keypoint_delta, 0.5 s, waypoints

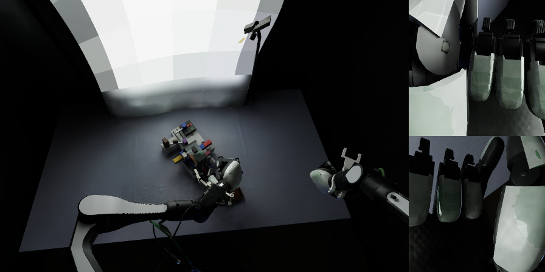R 502 778 244, 82 54 -18, 52 -84 -12, 9, tips 51 91 63, 56 59 68, 21 75 0, 32 74 -16, 44 72 -32. L 43 846 283, -19 94 28, 82 -1 58, 10, tips 37 -90 65, 38 -58 71, 15 -76 5, 31 -74 -7, 46 -73 -20. Camera 953, 0 89 45, 100 0 0

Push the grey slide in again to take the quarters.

R484500494501501510497509512t500500500i500500500 L495488499498497509489496502t500501500i500499500m500500500
